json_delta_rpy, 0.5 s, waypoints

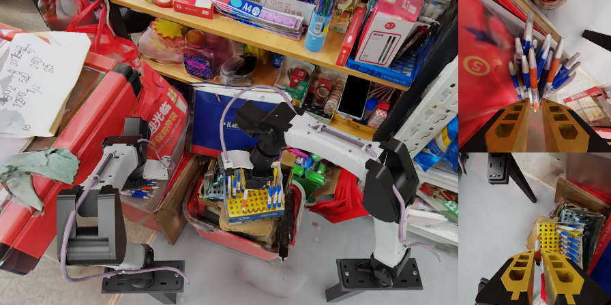R 209 37 132, -27 34 -90, 96 18 -22, 9. L 254 361 67, 13 29 -95, -97 -16 -18, 15. Camera -158 87 959, 49 0 -87, -1 -100 0

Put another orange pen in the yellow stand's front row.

{"right": {"position": {"x": 8.2, "y": 5.4, "z": -13.8}, "rotation": {"roll": -0.9, "pitch": -0.9, "yaw": -0.5}, "grip": 0.00}, "left": {"position": {"x": 3.1, "y": 6.2, "z": -6.9}, "rotation": {"roll": 1.0, "pitch": 0.9, "yaw": 0.3}, "grip": 0.15}}
